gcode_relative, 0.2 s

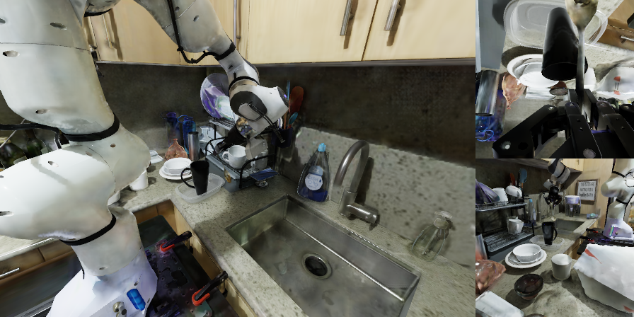R 422 177 406, -20 71 -68, -97 -26 2, 10. Camera -14 -397 702, 63 66 -41, 73 -69 2

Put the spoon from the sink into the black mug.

G91 G1 X-6.4 Y21.1 Z19.7 A3.3 B0.8 C0.1 S0.0
